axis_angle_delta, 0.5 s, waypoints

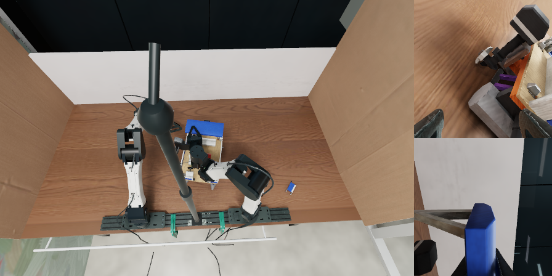R 372 2 227, 100 9 2, -2 -2 100, 17. L 476 90 103, 2 -92 -39, -73 -28 62, 62. Camera -149 -35 1010, 51 -3 -86, -5 -100 0

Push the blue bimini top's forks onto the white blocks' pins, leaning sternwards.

right position: 0.1 -0.2 -0.2; rotation: 0.00 -0.99 -0.15 2.0; gripper: 0.0
left rotation: 0.53 0.84 0.07 0.1; gripper: 6.2
